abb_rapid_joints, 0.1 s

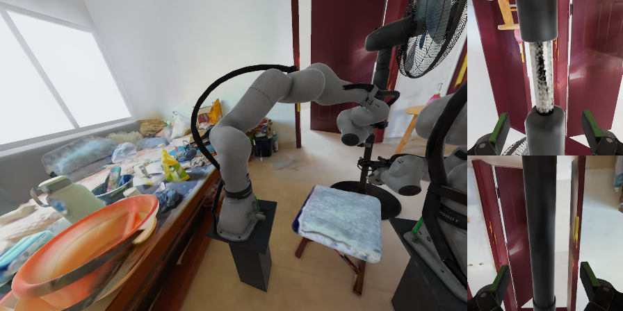R joints -44 69 27 -118 144 103 -22, 650 -321 339, 99 11 -2, -11 99 0, 90. L joints -47 53 1 -80 155 135 20, 665 -307 575, 88 -48 -1, 48 88 0, 90. Camera -436 49 883, 81 45 -39, 40 -89 -20
T_ROB_R: MoveAbsJ [-44.1,69.4,27.4,-118.3,144.0,103.0,-21.6], vmax, fine, tool0;
T_ROB_R: g_MoveTo 90.0;
T_ROB_L: MoveAbsJ [-46.8,52.6,1.0,-79.9,154.9,135.4,19.7], vmax, fine, tool0;
T_ROB_L: g_MoveTo 90.3;

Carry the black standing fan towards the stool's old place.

T_ROB_R: MoveAbsJ [-41.1,71.7,27.6,-112.6,145.8,104.8,-20.3], vmax, fine, tool0;
T_ROB_R: g_MoveTo 86.3;
T_ROB_L: MoveAbsJ [-46.3,59.4,1.9,-67.6,152.4,141.8,22.5], vmax, fine, tool0;
T_ROB_L: g_MoveTo 86.9;
